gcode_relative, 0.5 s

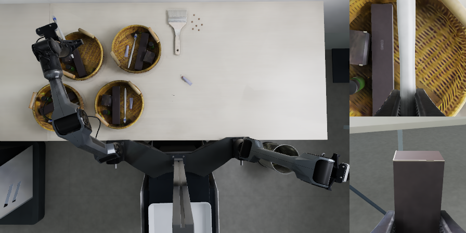R -135 -748 104, -28 -94 -21, -96 30 -2, 27. L 447 448 206, 33 11 -94, 33 -94 0, 10. Camera 110 2 1146, 4 1 -100, -3 -100 -1

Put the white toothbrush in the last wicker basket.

T1 G91 G1 X-2.0 Y0.4 Z-0.2 A-0.1 B0.0 C-0.4 S23.9
T2 G91 G1 X0.0 Y0.0 Z0.0 A0.0 B0.0 C0.0 S0.0
